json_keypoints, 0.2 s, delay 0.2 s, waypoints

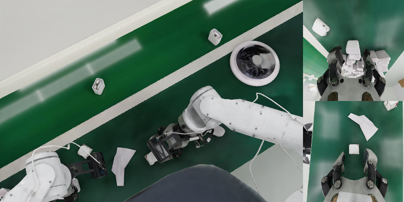R 307 -119 39, -4 71 -70, 100 5 0, 55. L 352 152 60, 0 -1 -100, -98 20 0, 60. Camera 176 -19 1035, 27 -16 -95, -51 -86 0
{"right": {"points": [311.2, -204.0, 123.1, 269.4, -120.8, 38.8, 344.2, -117.2, 38.4]}, "left": {"points": [352.5, 152.6, 180.5, 313.0, 159.5, 60.6, 390.9, 143.7, 60.4]}}

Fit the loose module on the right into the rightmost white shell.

{"right": {"points": [310.9, -197.3, 109.3, 270.3, -115.1, 24.1, 341.0, -111.1, 23.7]}, "left": {"points": [354.7, 153.8, 165.5, 317.0, 162.1, 45.6, 392.0, 146.6, 45.4]}}
